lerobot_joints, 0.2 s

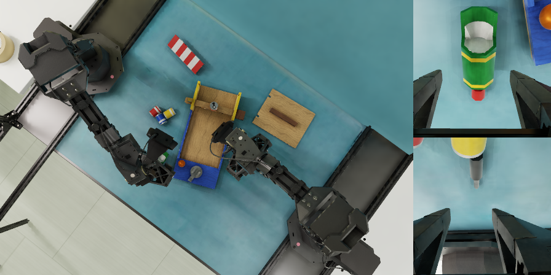R joints -8 23 14 0 87 -2, 43 -172 68, -8 -53 -84, 99 -13 -2, 34. L joints -23 17 11 7 65 -122, -138 92 81, 13 1 -99, 10 -99 0, 55. Camera -27 -23 1068, 5 3 -100, 59 -81 0
{"right_j1.pos": -7.6, "right_j2.pos": 22.5, "right_j3.pos": 13.9, "right_j4.pos": 0.4, "right_j5.pos": 87.0, "right_j6.pos": -1.7, "right_grip.pos": 55, "left_j1.pos": -23.4, "left_j2.pos": 16.8, "left_j3.pos": 11.4, "left_j4.pos": 6.8, "left_j5.pos": 64.8, "left_j6.pos": -122.4, "left_grip.pos": 89}

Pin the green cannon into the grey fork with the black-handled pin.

{"right_j1.pos": -7.6, "right_j2.pos": 24.1, "right_j3.pos": 14.7, "right_j4.pos": 0.5, "right_j5.pos": 84.5, "right_j6.pos": -1.7, "right_grip.pos": 54, "left_j1.pos": -23.5, "left_j2.pos": 18.3, "left_j3.pos": 12.5, "left_j4.pos": 7.0, "left_j5.pos": 62.1, "left_j6.pos": -122.5, "left_grip.pos": 90}
